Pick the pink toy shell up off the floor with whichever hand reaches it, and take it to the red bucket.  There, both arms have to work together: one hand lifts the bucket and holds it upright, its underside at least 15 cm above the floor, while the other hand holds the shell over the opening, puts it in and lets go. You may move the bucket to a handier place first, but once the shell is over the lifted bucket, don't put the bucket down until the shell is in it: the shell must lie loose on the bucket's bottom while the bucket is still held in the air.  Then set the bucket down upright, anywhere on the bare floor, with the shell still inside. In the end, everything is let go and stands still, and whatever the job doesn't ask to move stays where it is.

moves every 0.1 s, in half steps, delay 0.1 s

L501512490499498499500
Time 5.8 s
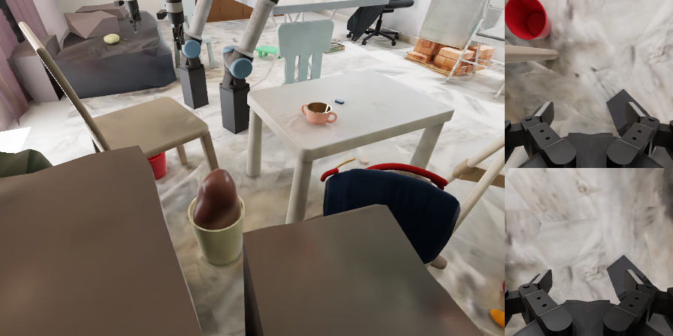C539 R324597704502600501496499600085 L410596614500600501496499600085

L506544459494494492500
L518594416488488481500
L542646375482484467500
L581688351480480457500
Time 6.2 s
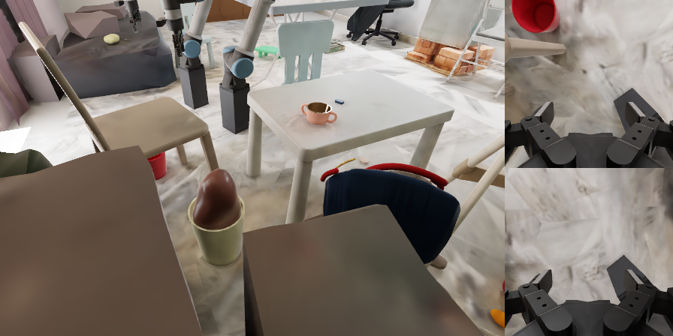C539 R324597704502600501496499600085 L411606605507600496492505600085

L630714342480478448500
L602646399489486465500
L637648414490486461500
L686662427493486452500
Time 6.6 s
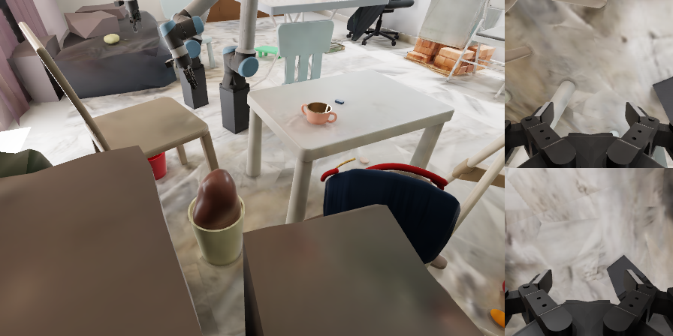C539 R324597704502600501496499600085 L429637581533594487484519597085

L670646440494486456500
L689630471497488456500
L716624499500490453500
L695608504501490457500
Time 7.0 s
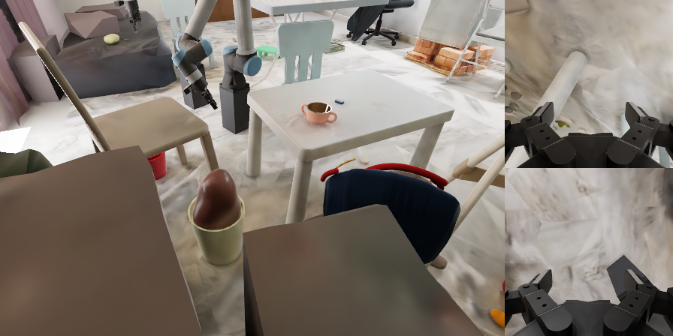C539 R324597704502600501496499600085 L461662571558581487482527594085

L689582531506492462500
L694570555507492460500
L744580587512492451500
L696548592513496460500
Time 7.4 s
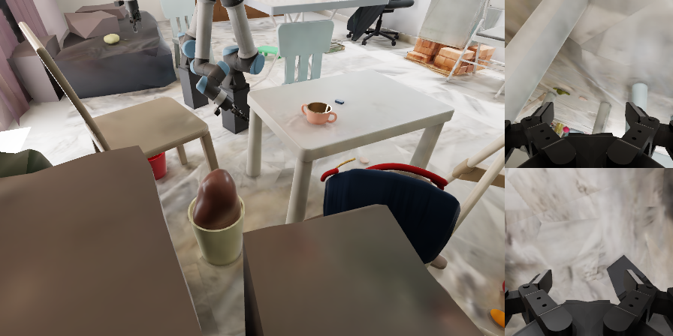C539 R324597704502600501496499600085 L499679577578562493485530594085

L643526581512496470500
L588512558508498480500
L539504528505498491500
L512500511
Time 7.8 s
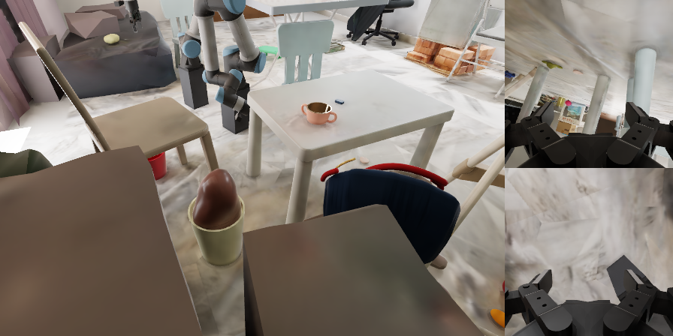C539 R324597704502600501496499600085 L522684589588548498488527596085

L503500506
L503500506
L503500506
hold
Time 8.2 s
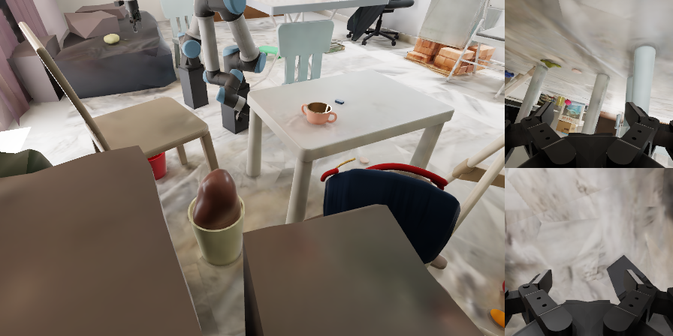C539 R324597704502600501496499600085 L523684590588548499487526596085

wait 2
L501506501499498501500
L504516501493490507500
L509534503486480517500
L510550501478468526500
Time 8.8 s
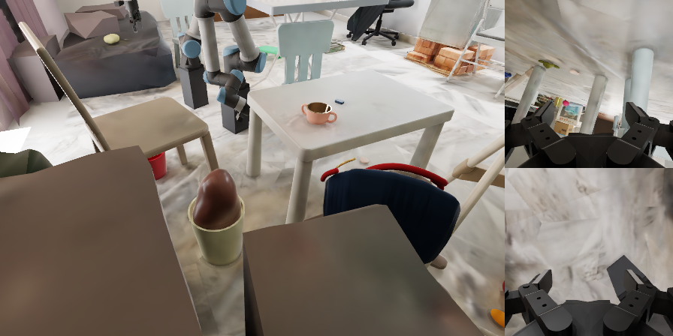C539 R324597704502600501496499600085 L524686590586550501483528595085

L513566495473458535500
L515574487466450539500
L520578475459448544500
L527578462451446547500
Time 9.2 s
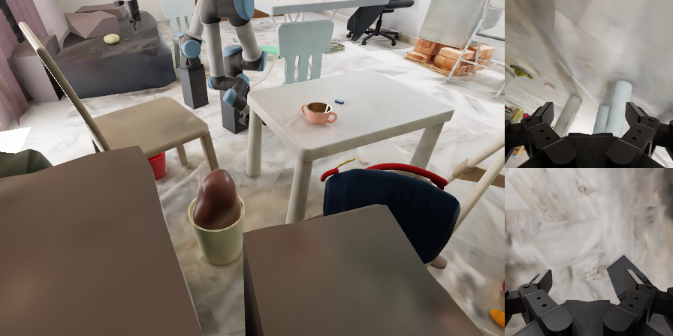C539 R324597704502600501496499600085 L526697589572569511453536580085

L535572448445446547500
L546562436441446546500
L558548431439450542500
L574532429436456536500
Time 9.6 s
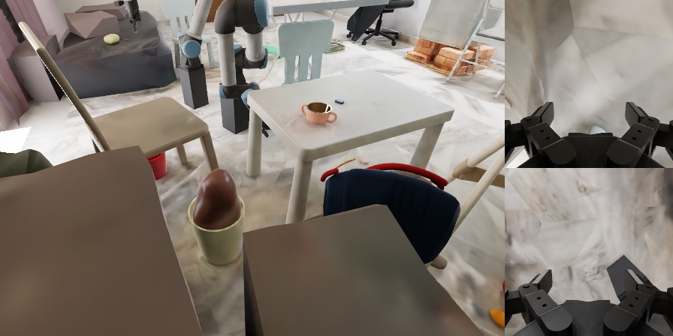C539 R324597704502600501496499600085 L533710580545589503420539545085

L585516435436462531500
L593500444439466525500
L593490456444472519500
L587482469450476513500
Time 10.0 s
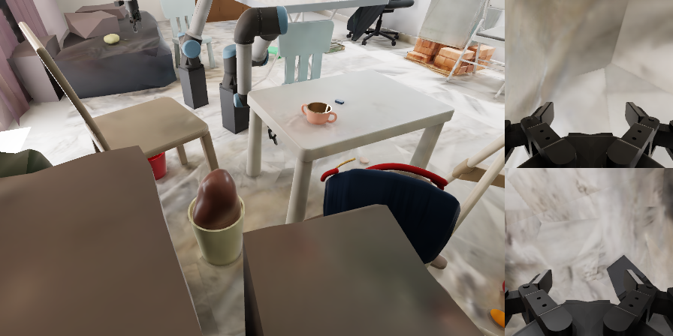C539 R324597704502600501496499600085 L548712569530592476406533509085

L576480480459482509500
L559482489468488505500
L538488494482494502500
L517496497492498500500
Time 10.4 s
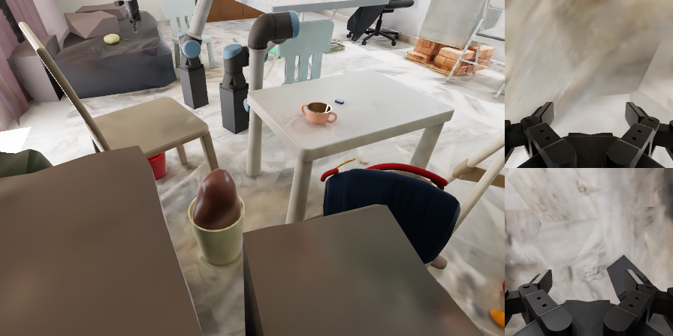C539 R324597704502600501496499600085 L560709565529585457404528492085

L504498498
hold
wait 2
L511502494497496500500
L536510485494488500500
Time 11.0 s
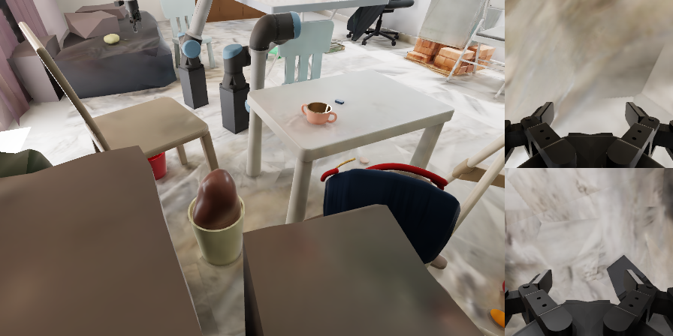C539 R324597704502600501496499600085 L562708565529585455404528490085

L575524472489478500500
L616538463483466501500
L652550463477456501500
L679554470473448500500
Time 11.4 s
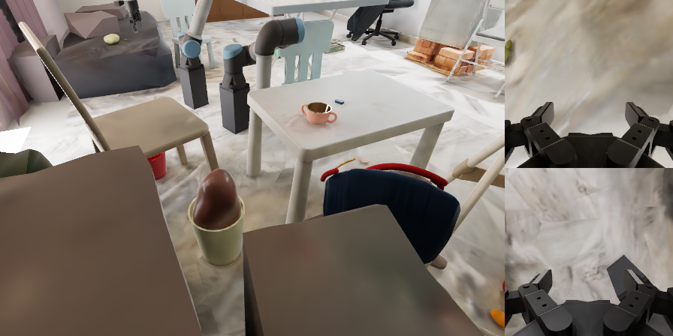C539 R324597704502600501496499600085 L576713560536581453407526474085

L700558484469446498500
L711558502466444498500
L712558525466444498500
L704554542466444498500
